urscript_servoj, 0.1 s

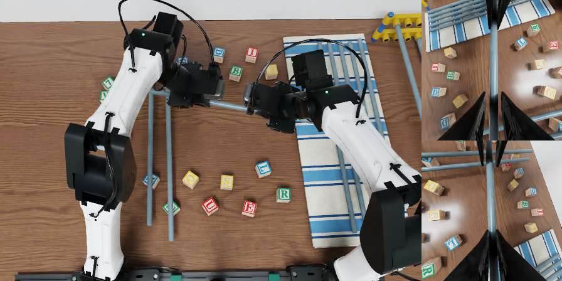R joints 13 100 73 -38 -26 -62, 382 -90 152, 30 51 -81, 95 -22 21, 12. L joints -16 126 114 -71 35 87, 412 38 153, -6 -58 -81, -97 22 -9, 24. Camera 17 31 925, 35 0 -94, -1 -100 0
servoj([0.2346, 1.7372, 1.2750, -0.6568, -0.4586, -1.0875]) # right
rq_move(225) # right
servoj([-0.2833, 2.2069, 1.9857, -1.2335, 0.6136, 1.5239]) # left
rq_move(195) # left

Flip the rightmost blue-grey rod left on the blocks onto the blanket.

rq_move(255) # right
rq_move(189) # left
